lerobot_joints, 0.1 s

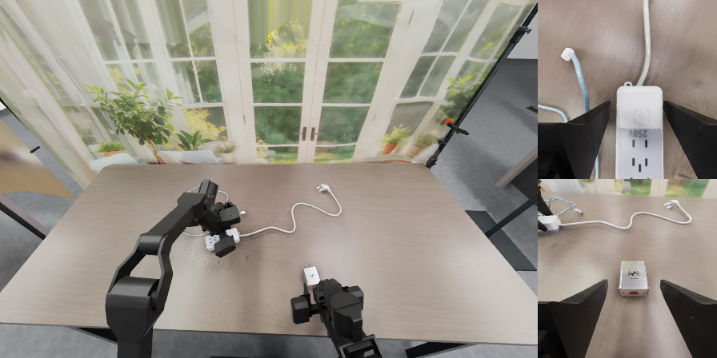R joints 16 80 13 36 3 2, 322 -140 47, 84 18 -52, 21 -98 0, 64. L joints -2 133 106 -52 21 63, 486 140 24, 16 -37 -92, -92 -39 -1, 64. Camera 92 -4 693, 72 2 -70, 4 -100 1
{"right_j1.pos": 15.8, "right_j2.pos": 80.4, "right_j3.pos": 13.3, "right_j4.pos": 35.9, "right_j5.pos": 3.3, "right_j6.pos": 2.1, "right_grip.pos": 74, "left_j1.pos": -2.4, "left_j2.pos": 132.9, "left_j3.pos": 106.1, "left_j4.pos": -52.0, "left_j5.pos": 21.4, "left_j6.pos": 62.9, "left_grip.pos": 75}

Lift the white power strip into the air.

{"right_j1.pos": 15.8, "right_j2.pos": 80.4, "right_j3.pos": 13.3, "right_j4.pos": 35.9, "right_j5.pos": 3.3, "right_j6.pos": 2.1, "right_grip.pos": 74, "left_j1.pos": -2.4, "left_j2.pos": 133.2, "left_j3.pos": 105.4, "left_j4.pos": -51.0, "left_j5.pos": 21.4, "left_j6.pos": 63.1, "left_grip.pos": 75}
